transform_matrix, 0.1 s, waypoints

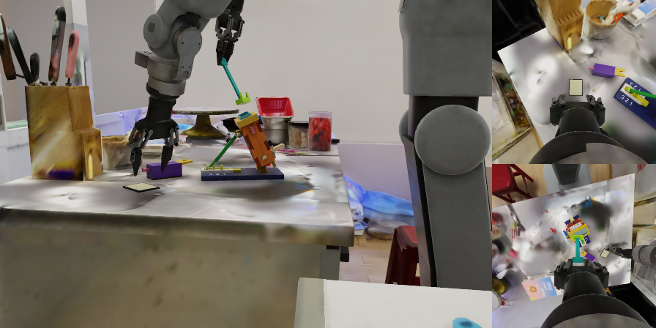R 514 -43 285, 20 -3 -98, 21 98 2, 34. L 630 178 47, 28 -20 -94, -57 -82 0, 67. Camera 256 1110 236, 17 -97 -18, -99 -17 0
right matrix: -0.958 0.209 0.199 0.514 0.208 0.978 -0.026 -0.043 -0.200 0.016 -0.980 0.285; gripper: 0.034
left matrix: 0.774 -0.569 0.278 0.630 -0.534 -0.823 -0.195 0.178 0.340 0.003 -0.941 0.047; gripper: 0.067

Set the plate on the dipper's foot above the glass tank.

right matrix: -0.958 0.209 0.198 0.515 0.208 0.978 -0.026 -0.043 -0.199 0.017 -0.980 0.285; gripper: 0.000
left matrix: 0.770 -0.575 0.276 0.634 -0.536 -0.818 -0.208 0.175 0.345 0.012 -0.938 0.039; gripper: 0.068
